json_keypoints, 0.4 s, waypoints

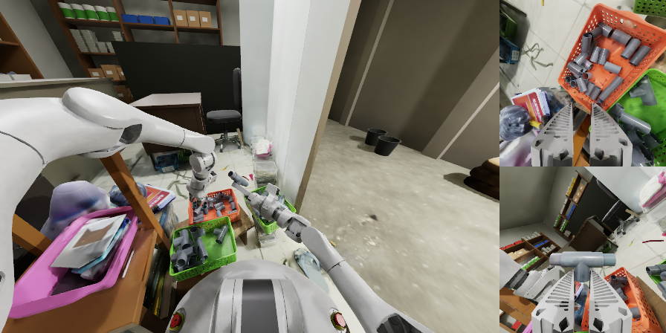R 596 85 276, 70 71 -2, 43 -46 -78, 35. L 578 314 176, 19 36 -92, -55 -74 -40, 42. Base. Camera 40 23 759, 84 0 -55, 0 -100 0
{"right": {"points": [511.5, -0.4, 279.3, 584.0, 97.4, 297.8, 607.9, 72.2, 254.8]}, "left": {"points": [555.3, 271.7, 285.6, 561.0, 291.5, 163.4, 594.9, 337.1, 188.1]}, "base": [0.0, 0.0, 0.000]}

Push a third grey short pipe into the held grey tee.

{"right": {"points": [527.8, 14.6, 275.4, 607.4, 103.9, 289.2, 614.8, 97.8, 271.6]}, "left": {"points": [573.3, 272.2, 244.2, 588.6, 289.7, 122.4, 610.1, 342.3, 148.8]}, "base": [-0.4, -0.5, 0.001]}
